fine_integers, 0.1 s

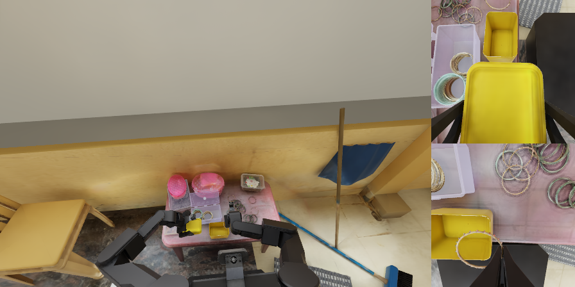R 390 -57 117, 17 1 -99, 1 -100 -1, 2. L 373 186 168, 1 -58 -81, -100 -2 1, 89. Camera -49 53 1280, 70 -4 -71, -7 -100 -2
38988,-5711,11730,-31214,-158,-2649,229,37308,18641,16774,18913,-18449,5985,8913

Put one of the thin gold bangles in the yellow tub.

38220,-1812,10766,-31325,61,-2632,0,37308,18641,16773,18916,-18445,5977,4775
